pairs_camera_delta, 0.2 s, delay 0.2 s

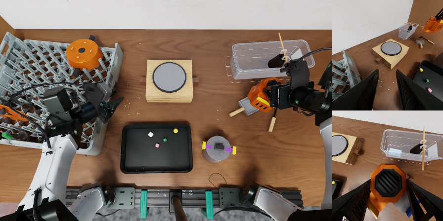R 354 -70 634, -14 -32 94, 97 -21 8, 68. L -163 -49 665, 69 -47 56, 68 69 -25, 34. Camera 789, 0 -33 -94

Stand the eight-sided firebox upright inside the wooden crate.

R: position x=+0 y=-2 z=-2 rotation rx=+0.4 ry=+0.3 rz=+0.0 grip=-41 | L: position x=+2 y=-2 z=+1 rotation rx=-0.3 ry=-0.3 rz=-0.3 grip=+5
